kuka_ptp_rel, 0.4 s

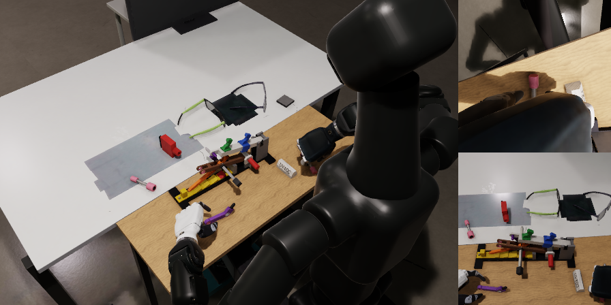R joints -42 -55 58 -41 -45 -1 53, 300 -173 44, -1 -15 -99, 28 95 -15, 30, tips -31 83 170, -32 135 177, -33 99 117, -52 101 114, -69 103 109. L joints 3 45 -15 -26 16 7 -20, 320 188 35, 12 -71 -69, 94 -13 30, 34, tips -8 84 174, -7 138 185, 6 98 122, 25 101 123, 44 103 122. Camera -267 552 1054, 55 -39 -74, -58 -81 0

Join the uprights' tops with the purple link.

R: PTP_REL {A1 0.55, A2 -0.41, A3 0.43, A4 0.50, A5 -0.18, A6 -0.59, A7 -0.76}
R: GRIP(36.0)
L: PTP_REL {A1 -0.37, A2 0.15, A3 0.00, A4 0.19, A5 -0.26, A6 -0.14, A7 -0.29}
L: GRIP(31.5)
